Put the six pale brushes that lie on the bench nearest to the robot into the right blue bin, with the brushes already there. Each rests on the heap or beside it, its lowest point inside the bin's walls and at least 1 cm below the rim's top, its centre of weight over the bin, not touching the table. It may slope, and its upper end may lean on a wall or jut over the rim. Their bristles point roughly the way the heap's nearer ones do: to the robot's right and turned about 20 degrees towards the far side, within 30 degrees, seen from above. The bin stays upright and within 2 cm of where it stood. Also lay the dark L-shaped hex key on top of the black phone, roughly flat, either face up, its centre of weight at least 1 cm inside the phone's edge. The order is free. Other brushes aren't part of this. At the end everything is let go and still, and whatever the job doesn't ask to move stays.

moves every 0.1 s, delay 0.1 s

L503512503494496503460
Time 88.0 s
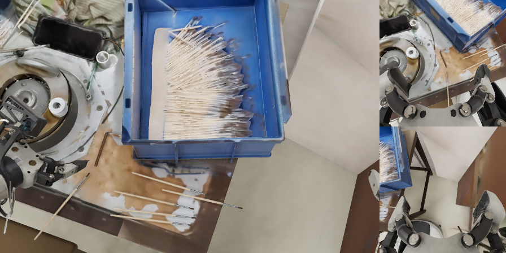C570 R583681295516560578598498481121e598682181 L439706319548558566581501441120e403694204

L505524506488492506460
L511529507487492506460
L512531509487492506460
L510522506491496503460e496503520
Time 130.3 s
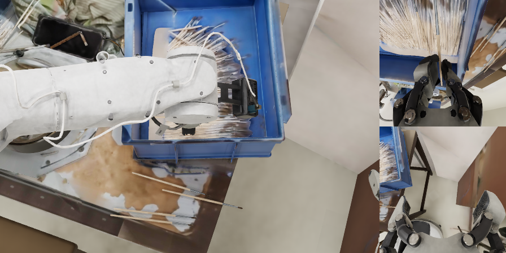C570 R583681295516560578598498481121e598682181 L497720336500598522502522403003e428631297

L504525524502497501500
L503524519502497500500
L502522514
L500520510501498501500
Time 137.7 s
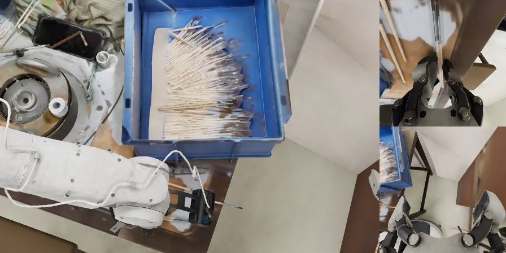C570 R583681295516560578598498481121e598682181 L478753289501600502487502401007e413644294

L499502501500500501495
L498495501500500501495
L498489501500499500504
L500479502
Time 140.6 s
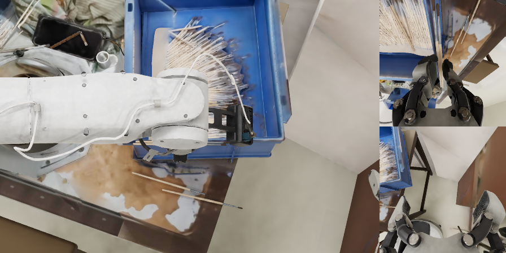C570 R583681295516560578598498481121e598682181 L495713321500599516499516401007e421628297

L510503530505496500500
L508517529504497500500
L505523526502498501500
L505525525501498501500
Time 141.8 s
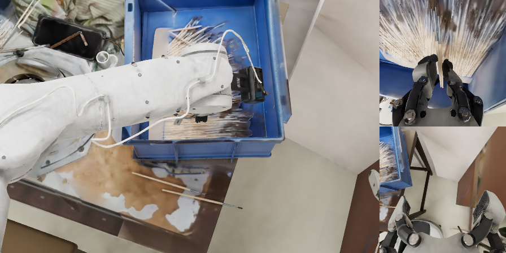C570 R583681295516560578598498481121e598682181 L502732346499597526507526404007e439638296

L500510501
L499510500
L499508500
L500508500
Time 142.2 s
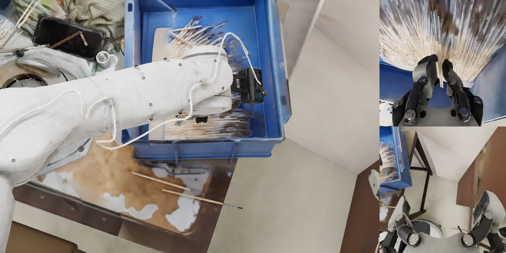C570 R583681295516560578598498481121e598682181 L502735346499597526508526404007e441640296

L500508500
L499508500
L499506500
L499504500
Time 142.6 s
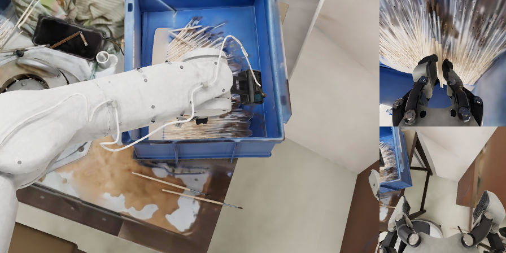C570 R583681295516560578598498481121e598682181 L502737346499597526508526404007e442641295

L500502500
hold
hold
hold
hold
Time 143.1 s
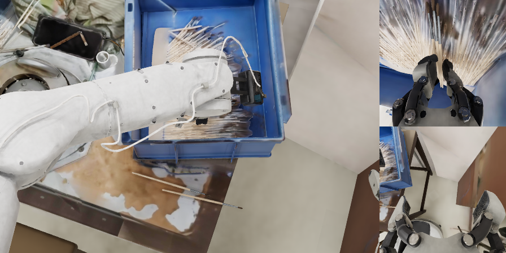C570 R583681295516560578598498481121e598682181 L502738346499597526507526404007e442642295

hold
hold
L500500500500500500514
L500499500500500500514
L499487498500500500510
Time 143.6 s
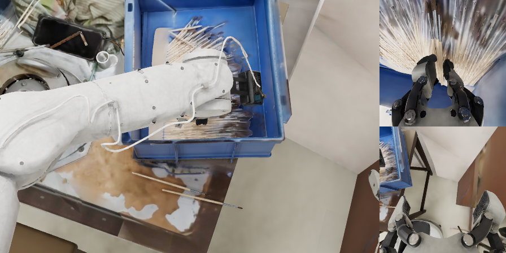C570 R583681295516560578598498481121e598682181 L502737346498597525507525404019e440640296

L499474496
L497461488501503500494
L495456477501506499494
L493456468500508499495
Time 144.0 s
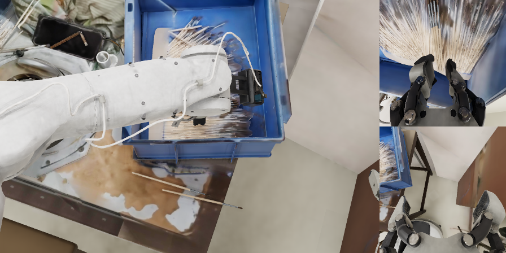C570 R583681295516560578598498481121e598682181 L500725341499597526503526403015e434634297

L492458464501509499500
L493470463501508499500e471485499
L493481465500507500500e477491498
L492488466500506500500
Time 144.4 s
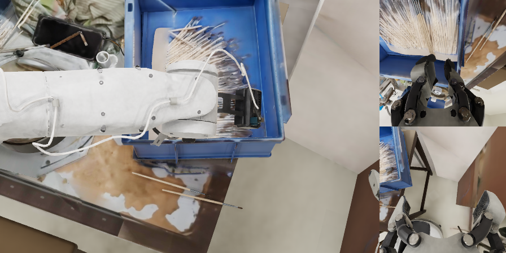C570 R583681295516560578598498481121e598682181 L497714326502597526492526404013e423626297

L492496467501505499500
L491505466500505499500
L490510465500505500500
L490518471500505500500
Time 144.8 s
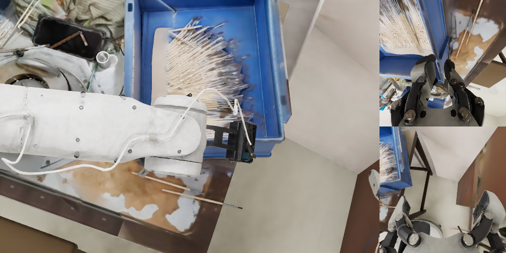C570 R583681295516560578598498481121e598682181 L494714313505596527486527405013e417626296

L490526475499506500500
L488529477499505501500
L489531485500504501500e498511500
L490534493500504500500
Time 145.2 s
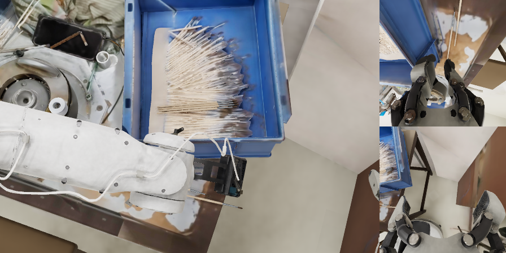C570 R583681295516560578598498481121e598682181 L490725305507596527478528406013e415630296

L490536497499504501500
L491534499499503501500
L493529501500503500500
L495524501
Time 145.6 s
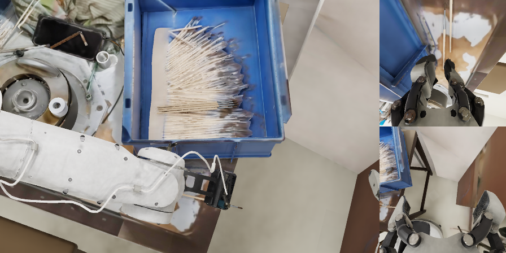C570 R583681295516560578598498481121e598682181 L487738305509596526473528408013e416635296

L496520501500502501500
L497514501
L498511501e498511498
L499509502e498511498
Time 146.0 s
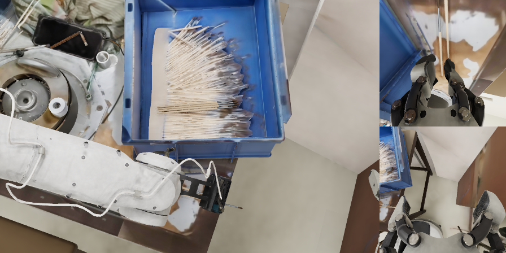C570 R583681295516560578598498481121e598682181 L486744306509596527470528409013e416638295

L499508501
L500506502
L501506501
L500506501
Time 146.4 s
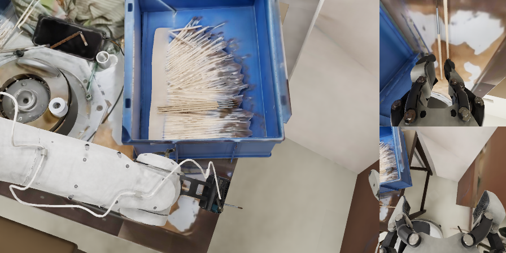C570 R583681295516560578598498481121e598682181 L486747306509596526471528408013e416641295

L500506501
L500505501
L500502501
hold
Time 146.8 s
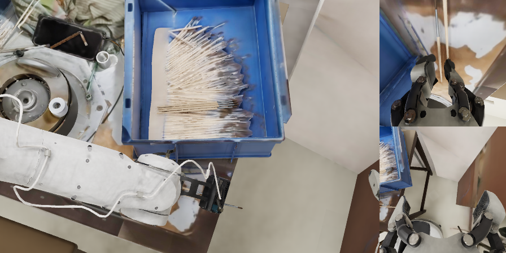C570 R583681295516560578598498481121e598682181 L486749306508596526471528408013e417642295

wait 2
L501504502
L502509505
L501509503
L500506501
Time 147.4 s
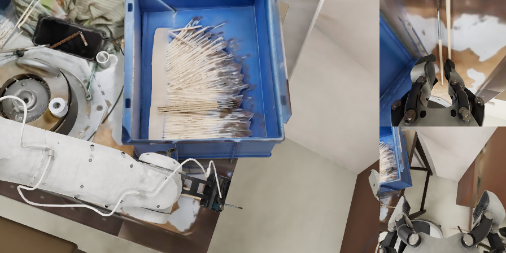C570 R583681295516560578598498481121e598682181 L487751308509596526471528408013e418643295

L500504500500500500495
L500503500500500500495
L499503500499500500494
L499502500499500500495
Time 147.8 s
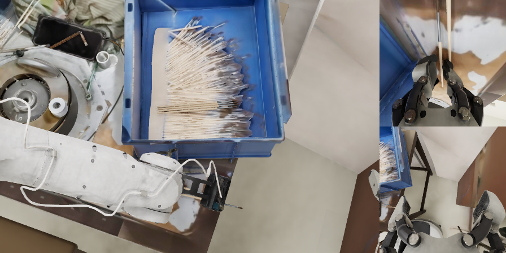C570 R583681295516560578598498481121e598682181 L487752308509596526471528408004e418644295

L499502500
hold
L498496499
L498490497
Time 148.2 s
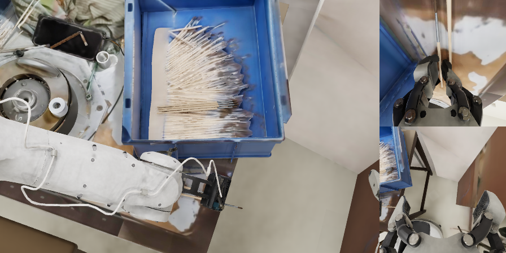C570 R583681295516560578598498481121e598682181 L487752307509596525471527408003e417643295

L498483496501500500504
L499479496
L503469497500498500500
L506460498500496500500
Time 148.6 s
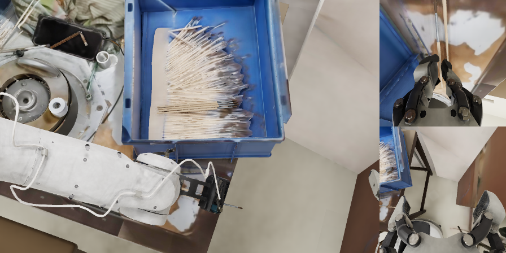C570 R583681295516560578598498481121e598682181 L486745305507596525472526408003e416640295

L512455502501495499500e494490500
L514456504500495499500e497491500
L514465503500496498500
L511473505501497499500
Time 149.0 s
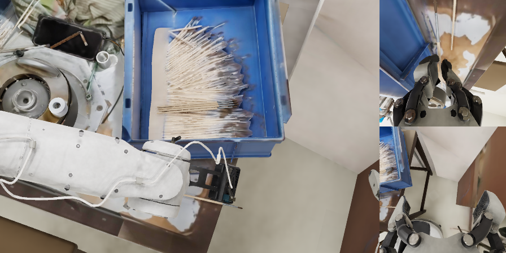C570 R583681295516560578598498481121e598682181 L490728306506596526478527406003e415636295

L505486502
L503494502
hold
hold
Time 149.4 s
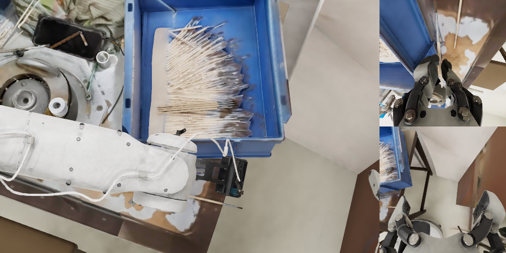C570 R583681295516560578598498481121e598682181 L491724307505596526480526406003e416633296

L503488505500497500500
L507477510500495500500
L513467521501492499500
L515463528500490499500
L514475535501492499500
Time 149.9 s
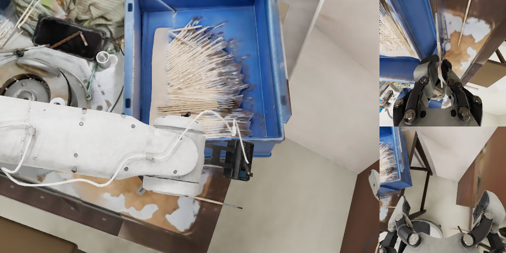C570 R583681295516560578598498481121e598682181 L495714313503597525490525404003e418630296

L511490538501495499500e516488502
L507499531500496500500e515490501
L505508531501496501500
L505518529500496500500
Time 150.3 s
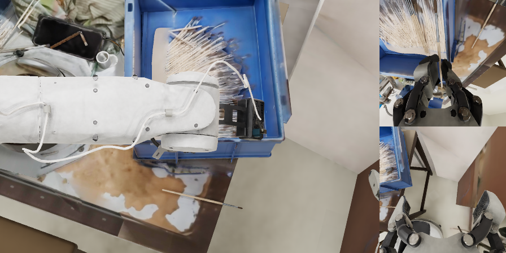C570 R583681295516560578598498481121e598682181 L499712327502596526496526404003e424628297

L504522526500495501500
L503524524500495501500
L504527524499496500500
L502527523499496500500
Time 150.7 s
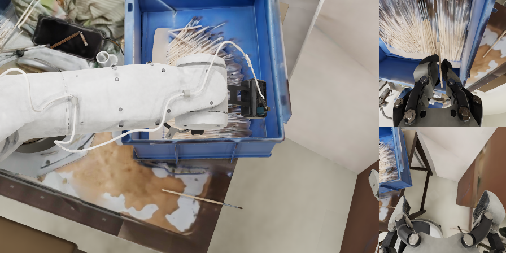C570 R583681295516560578598498481121e598682181 L501721337501597526502526403003e431632297

L502525518500496501500
L501522512500497501500
L501520509500498500500
L500516508500498500500
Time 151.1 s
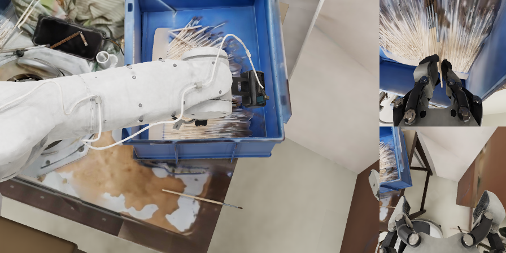C570 R583681295516560578598498481121e598682181 L502730343499596526506526404003e437638296

L500512505
L500510502
L499509501
L499509500
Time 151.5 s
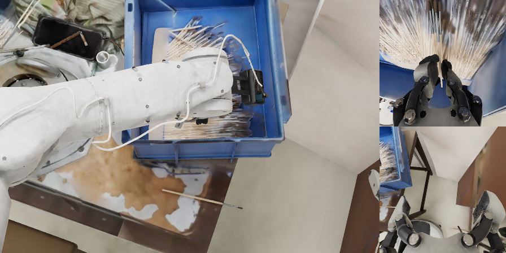C570 R583681295516560578598498481121e598682181 L502734345499597526507526404003e439640296

L499508500
L500507500
L500507500
L500507500
